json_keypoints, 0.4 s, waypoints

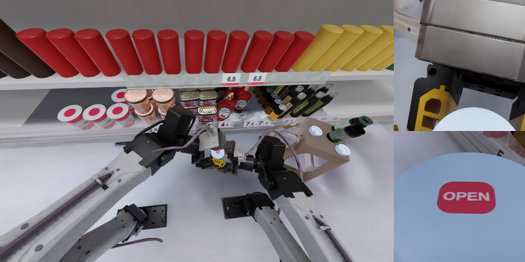R 191 -87 152, 35 89 -29, 93 -37 0, 42. L 196 -89 204, -9 -89 -44, -100 9 1, 70. Camera 77 11 572, 48 -8 -87, -9 -100 4
{"right": {"points": [149.3, -193.5, 186.7, 162.2, -75.3, 151.7, 220.2, -98.1, 151.5]}, "left": {"points": [207.1, 18.6, 256.9, 151.6, -84.4, 204.8, 240.8, -92.9, 203.7]}}

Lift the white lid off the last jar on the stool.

{"right": {"points": [150.5, -193.3, 186.2, 168.0, -77.1, 150.5, 216.1, -96.2, 149.7]}, "left": {"points": [208.2, 18.9, 258.2, 169.2, -85.8, 206.7, 223.1, -91.5, 205.9]}}
